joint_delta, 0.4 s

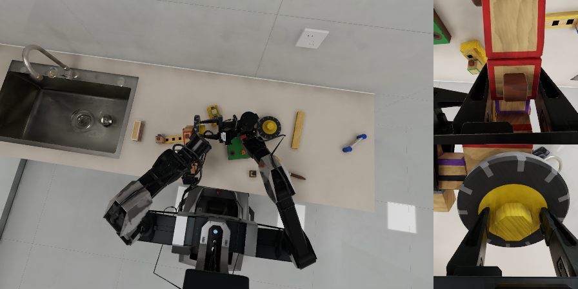R joints 31 156 -116 -37 69 -33, 431 103 213, -16 99 0, 84 14 52, 49. L joints -37 116 -97 56 14 137, 337 142 194, 33 5 -94, -15 99 0, 31. Camera 239 20 950, 18 3 -98, 13 -99 -1

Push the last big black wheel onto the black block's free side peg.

R461430647473495429501 L500500500500501500469
